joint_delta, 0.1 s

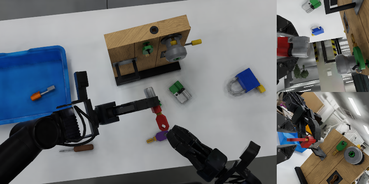R joints 25 -29 26 -95 -58 -14 31, 318 -71 211, 73 68 -7, 42 -52 -74, 26. L joints -46 40 -83 -75 113 24 -29, 413 -23 215, 17 -95 -25, -17 -28 94, 44. Camera 233 38 1178, 22 -2 -98, -11 -99 0

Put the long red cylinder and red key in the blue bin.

R513470489472515511453501 L502544508462525500549456
